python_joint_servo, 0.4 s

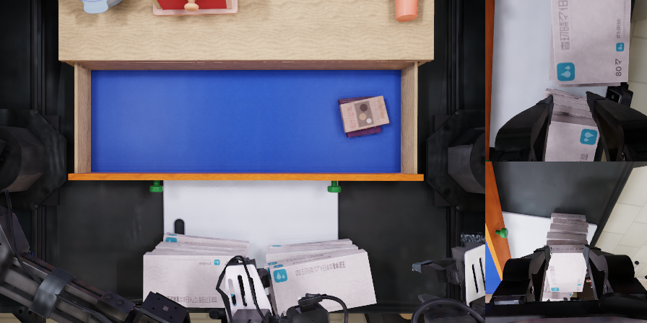R joints 58 -28 35 -17 68 53, -189 -277 194, -7 35 -93, -98 -18 1, 35. L joints -27 28 -27 13 73 -40, -207 -30 165, 7 -33 -94, -98 -18 -1, 35. Camera 1 -3 755, -1 1 -100, 0 -100 -1
right.servo_j([1.006, -0.486, 0.617, -0.302, 1.183, 0.919])
right.gripper.move(0.035)
left.servo_j([-0.465, 0.494, -0.467, 0.228, 1.279, -0.703])
left.gripper.move(0.035)

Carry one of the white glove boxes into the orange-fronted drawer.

right.servo_j([0.947, -0.434, 0.655, -0.300, 1.100, 0.880])
right.gripper.move(0.034)
left.servo_j([-0.530, 0.473, -0.437, 0.249, 1.282, -0.771])
left.gripper.move(0.034)
